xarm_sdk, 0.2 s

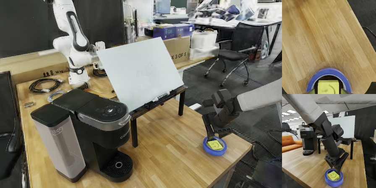R 358 -238 54, 37 -28 -88, -61 -79 0, 54. Camera 221 394 634, 59 -63 -51, -74 -67 -4
arm.set_servo_cartesian([357.8, -238.1, 54.3, 180.0, -27.8, -37.6])
arm.set_gripper_position(620)

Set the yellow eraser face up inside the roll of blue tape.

arm.set_servo_cartesian([337.3, -225.0, 118.6, 180.3, -31.1, -37.7])
arm.set_gripper_position(629)
